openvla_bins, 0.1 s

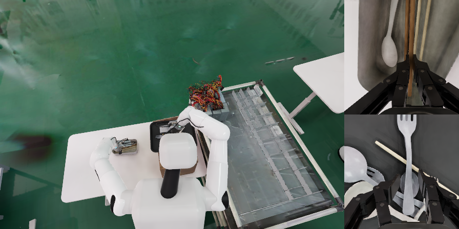R -11 151 1391, -24 38 89, -12 -93 36, 28. L -449 304 1630, -6 29 96, 31 92 -26, 5. Camera 1581, -2 -52 -85

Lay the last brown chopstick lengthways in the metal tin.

128 128 129 128 128 128 74 128 130 130 128 128 128 0
